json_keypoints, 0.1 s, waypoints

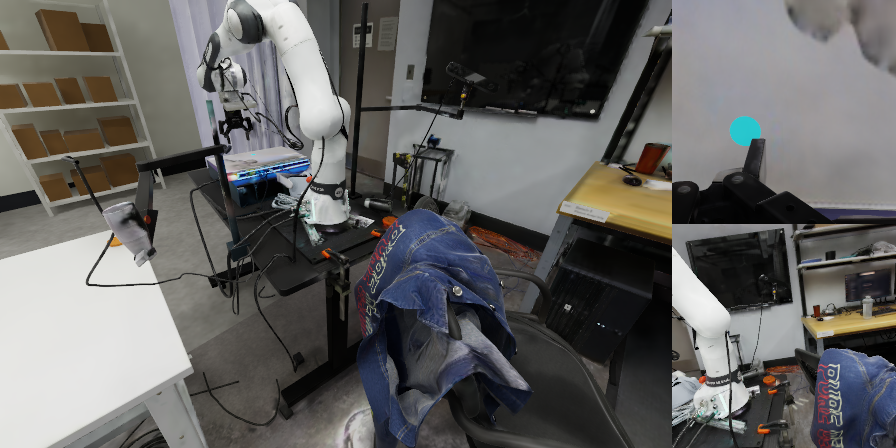R 85 -613 213, -3 7 -100, 100 5 -2, 87. Camera 512 746 529, -51 -70 -49, -81 59 0
{"arm": {"points": [88.1, -621.0, 332.5, 31.4, -615.5, 214.0, 138.5, -610.1, 211.6]}}

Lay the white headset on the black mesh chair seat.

{"arm": {"points": [49.7, -525.5, 362.0, -6.2, -513.5, 243.6, 101.3, -509.2, 242.1]}}
